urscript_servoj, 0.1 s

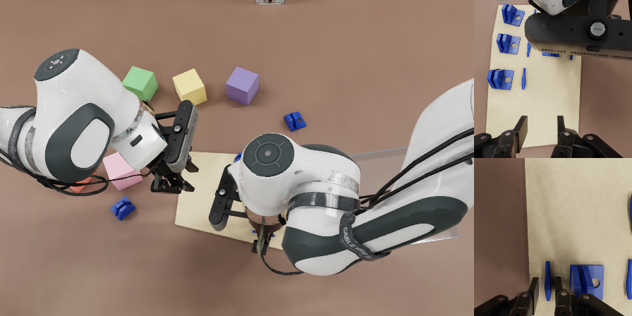R joints 37 36 24 -114 -27 146 3, 273 8 21, -1 0 -100, 98 -21 -1, 20. L joints 32 14 -73 -148 -18 164 75, 347 165 123, -5 -38 -92, -99 12 0, 36. Camera 2 13 876, 46 7 -88, 5 -100 -5
servoj([0.6541, 0.6260, 0.4229, -1.9912, -0.4644, 2.5408, 0.0465]) # right
rq_move(197) # right
servoj([0.5557, 0.2489, -1.2713, -2.5750, -0.3159, 2.8605, 1.3122]) # left
rq_move(149) # left

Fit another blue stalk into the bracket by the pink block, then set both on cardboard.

servoj([0.6468, 0.6069, 0.4323, -1.9987, -0.4536, 2.5315, 0.0420]) # right
rq_move(196) # right
servoj([0.7680, 0.1938, -1.4613, -2.6279, -0.3865, 2.8374, 1.3472]) # left
rq_move(135) # left
